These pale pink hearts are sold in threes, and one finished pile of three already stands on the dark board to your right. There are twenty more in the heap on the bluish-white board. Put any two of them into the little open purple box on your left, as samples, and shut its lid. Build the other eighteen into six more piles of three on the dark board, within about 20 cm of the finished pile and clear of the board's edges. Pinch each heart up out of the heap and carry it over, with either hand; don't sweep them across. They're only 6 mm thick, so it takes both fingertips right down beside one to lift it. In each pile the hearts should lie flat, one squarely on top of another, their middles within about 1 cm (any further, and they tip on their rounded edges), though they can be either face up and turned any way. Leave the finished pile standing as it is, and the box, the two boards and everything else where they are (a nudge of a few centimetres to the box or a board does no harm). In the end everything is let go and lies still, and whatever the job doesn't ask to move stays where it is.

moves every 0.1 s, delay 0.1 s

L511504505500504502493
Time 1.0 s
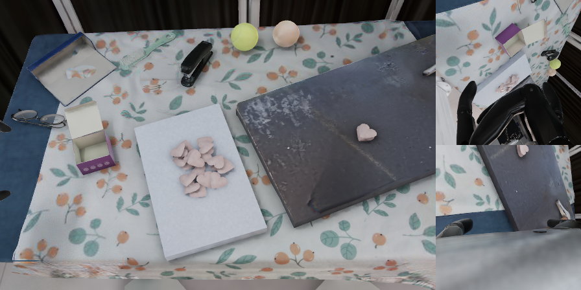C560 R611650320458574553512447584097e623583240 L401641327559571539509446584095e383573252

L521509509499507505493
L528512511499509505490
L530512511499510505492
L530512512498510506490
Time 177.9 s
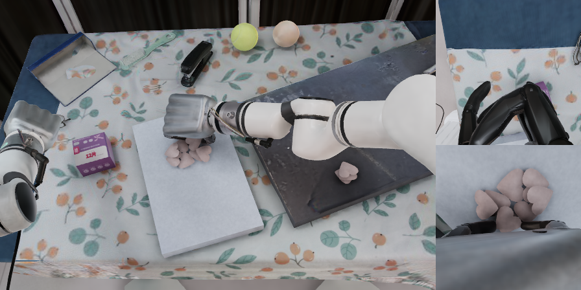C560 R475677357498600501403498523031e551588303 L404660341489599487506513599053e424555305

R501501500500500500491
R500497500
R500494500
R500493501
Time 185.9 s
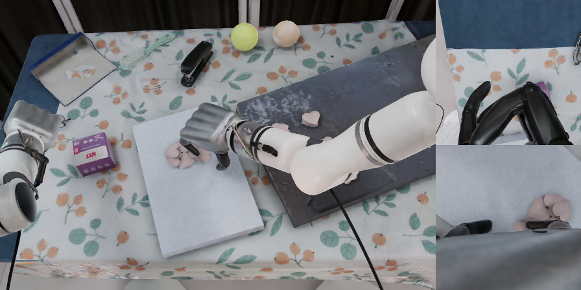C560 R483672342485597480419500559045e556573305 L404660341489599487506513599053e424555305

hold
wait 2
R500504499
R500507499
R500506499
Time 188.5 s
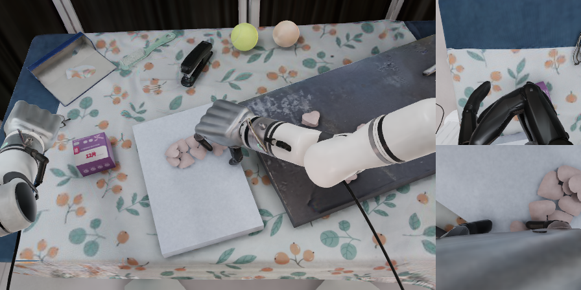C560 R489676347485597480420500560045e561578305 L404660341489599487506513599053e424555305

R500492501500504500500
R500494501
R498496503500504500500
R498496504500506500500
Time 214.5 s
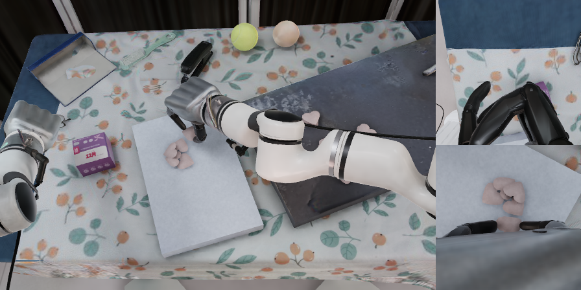C560 R474670356479596480432500573030e561604296 L404660341489599487506513599054e424555305

R535495495500491500490
R536498494500490500490
R535499492500490501490
R534500492500490501490
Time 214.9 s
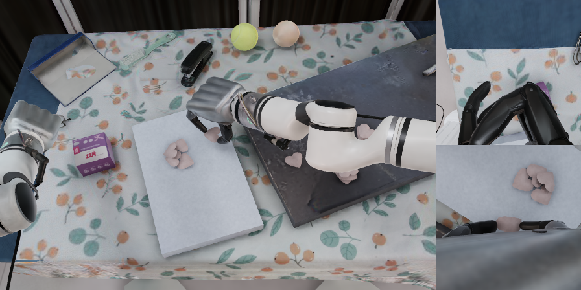C560 R487668353482596478421499562029e576598297 L404660341489599487506513599054e424555305

R534500492500491500490
R534499492500491500490
R534500492500495500490
R535500492
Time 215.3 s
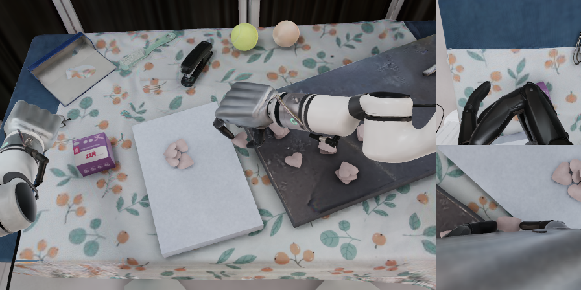C560 R501668349485596476414499551029e588589296 L404660341489599487506513599054e424555305

R534501491
R535501492
R532504493
R527506494
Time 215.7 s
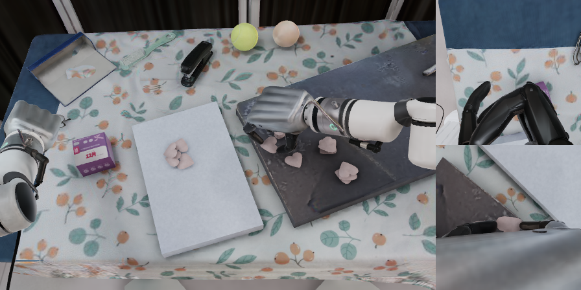C560 R515668345485596476414499551029e597586291 L404660341489599487506513599054e424555305

R520506494
R513508496
R509510497
R507510497
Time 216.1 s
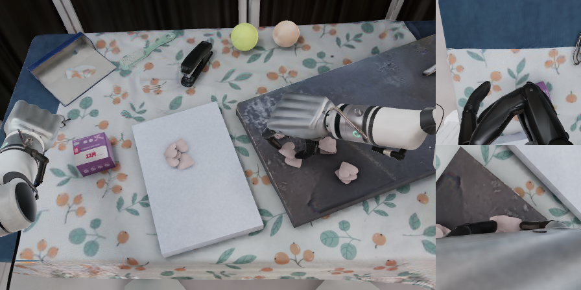C560 R522671344485596476414499551029e602586288 L404660341489599487506513599054e424555305

R505509497
R503507498
R502507498
R501508498
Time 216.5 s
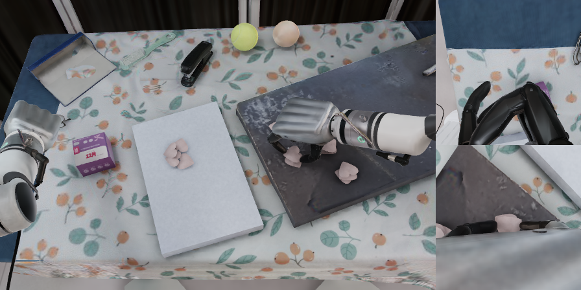C560 R524674343485596476414499551029e602588286 L404660341489599487506513599054e424555305

R502508498
R501505498500500500514
R500502499500500500507
hold
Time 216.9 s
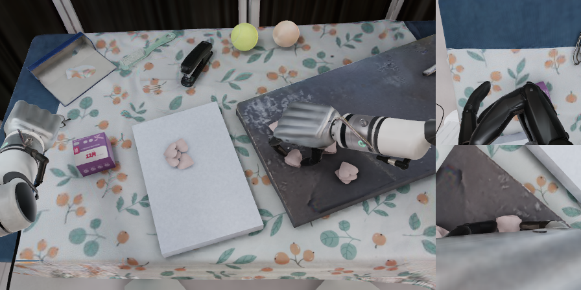C560 R525676343485596476414499551030e602590286 L404660341489599487506513599054e424555305

hold
hold
hold
R499499500500500500523
R500498500500500500523
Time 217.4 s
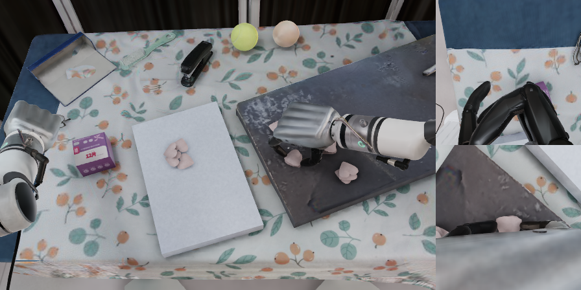C560 R525676343485596476414499551033e602590286 L404660341489599487506513599054e424555305

R499498500500500500512
R500499500500500500505
hold
hold
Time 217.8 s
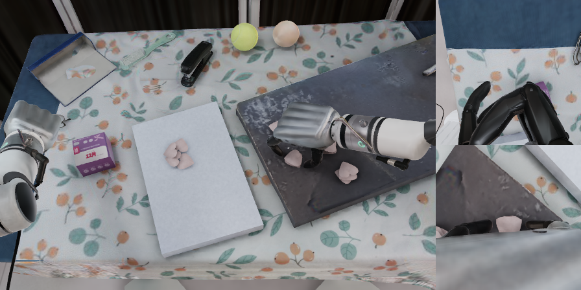C560 R525676343485596476414499551045e602589286 L404660341489599487506513599054e424555305

R499490501
R499482501500500501500
R490478502500500504500
R482479503500500506500
R473486503500499506500
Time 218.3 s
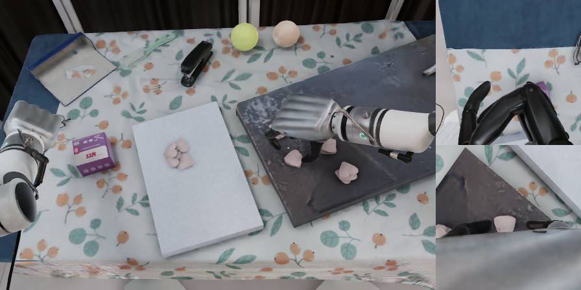C560 R522669343482595476414496551045e603587286 L404660341489599487506513599054e424555305

R469494502500499506500
R466499501500499506500
R467501502500500506500
R467501502500500506496
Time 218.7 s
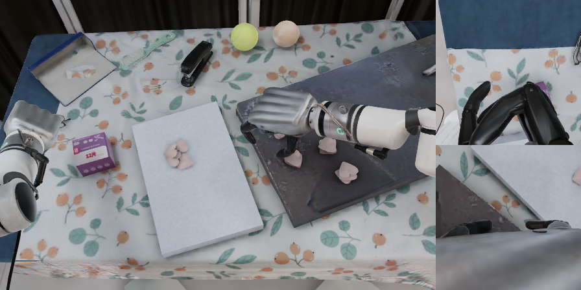C560 R510666344473593476414489550045e598591288 L404660341489599487506513599054e424555305

R467501502500499506500
R466501502500499506500
R465500502500499505500
R465500501500500503500
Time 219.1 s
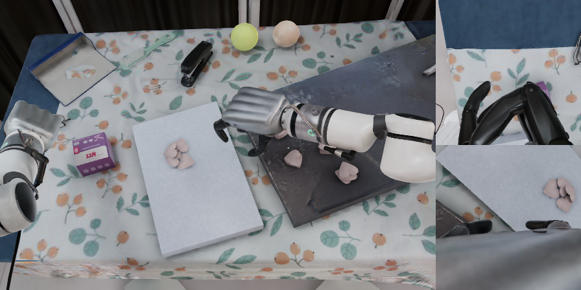C560 R496667346466591476415482550045e591599290 L404660341489599487506513599054e424555305

R466500502
R467501501
R467501502
R466501502
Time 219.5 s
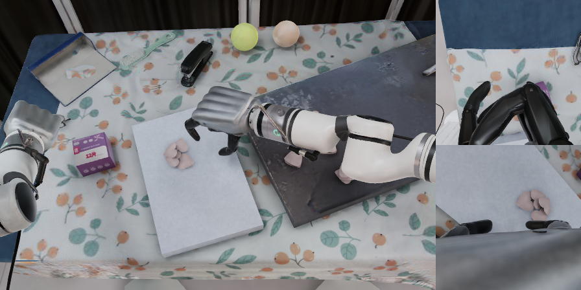C560 R483667347464590476416480550045e581604293 L404660341489599487506513599054e424555305

R468501501
R480500500
R483501500
R483502502
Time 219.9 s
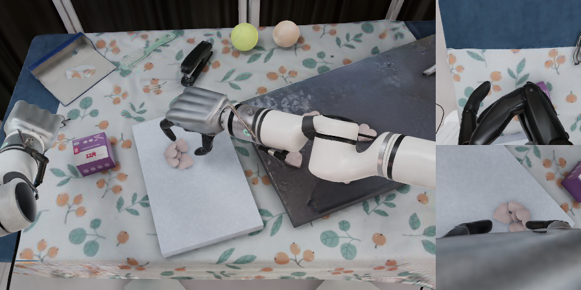C560 R472667348464590476416480550045e572605294 L404660341489599487506513599054e424555305

R481502499
R485501500
R489502500
R490502499
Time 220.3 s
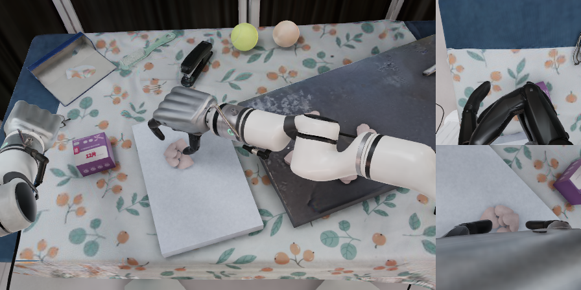C560 R466668349464590476416480550045e566606295 L404660341489599487506513599054e424555305

R492502499
R492502499
R492503500
R491502499e490496502
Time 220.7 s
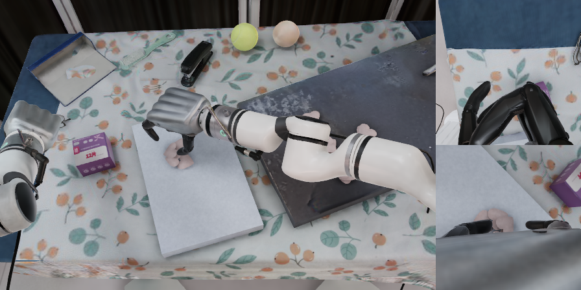C560 R463669349464590476416480550045e562606295 L404660341489599487506513599054e424555305

R494501499e494496503
R497500497497500501500
hold
hold
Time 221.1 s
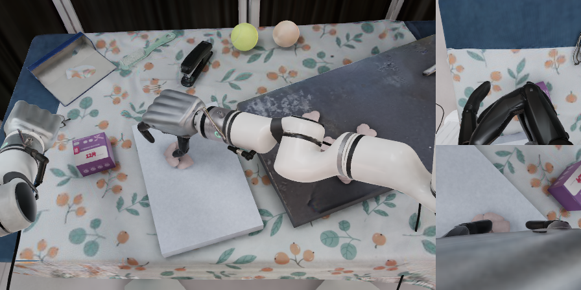C560 R461670349465590476415480550045e560605296 L404660341489599487506513599054e424555305

hold
hold
R500503500
R500506500
R499505499
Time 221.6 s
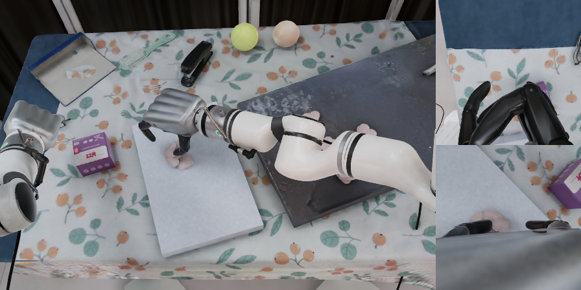C560 R462670350465591476416480550045e560605296 L404660341489599487506513599054e424555305

R498505498
R498507499
R499506498
R498503497
